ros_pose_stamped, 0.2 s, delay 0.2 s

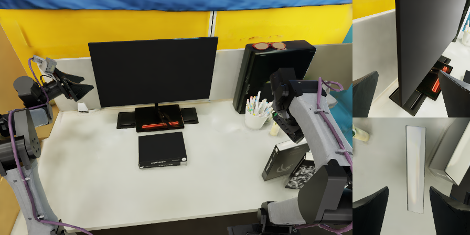R 224 -428 239, 19 -67 -71, -97 -22 -6, 57. L 538 275 277, 56 -81 16, -83 -55 9, 86. Camera -222 6 772, 72 -8 -69, -12 -99 0
right_pose: {position: {x: 0.2237, y: -0.4283, z: 0.2388}, orientation: {x: 0.715, y: -0.587, z: 0.311, w: 0.216}}
right_gripper: {position: 0.0574}
left_pose: {position: {x: 0.5383, y: 0.2748, z: 0.2765}, orientation: {x: 0.588, y: -0.276, z: 0.657, w: 0.383}}
left_gripper: {position: 0.0862}

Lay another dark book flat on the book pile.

right_pose: {position: {x: 0.2169, y: -0.4330, z: 0.2319}, orientation: {x: 0.719, y: -0.579, z: 0.299, w: 0.241}}
right_gripper: {position: 0.0564}
left_pose: {position: {x: 0.5382, y: 0.2748, z: 0.2766}, orientation: {x: 0.588, y: -0.276, z: 0.657, w: 0.383}}
left_gripper: {position: 0.0869}
